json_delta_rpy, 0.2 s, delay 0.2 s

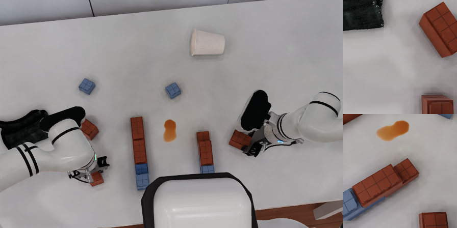R 306 -201 38, 15 22 -96, 83 -56 0, 31. L 283 198 37, 7 2 -100, 21 -98 0, 31. Camera -11 40 1162, 35 -5 -94, -13 -99 0

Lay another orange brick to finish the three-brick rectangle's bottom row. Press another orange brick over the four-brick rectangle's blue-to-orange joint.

{"right": {"position": {"x": 6.4, "y": 7.9, "z": 12.0}, "rotation": {"roll": -0.1, "pitch": 0.2, "yaw": -2.5}, "grip": 0.29}, "left": {"position": {"x": 1.0, "y": -6.9, "z": 15.7}, "rotation": {"roll": 0.0, "pitch": 0.1, "yaw": 0.1}, "grip": 0.30}}
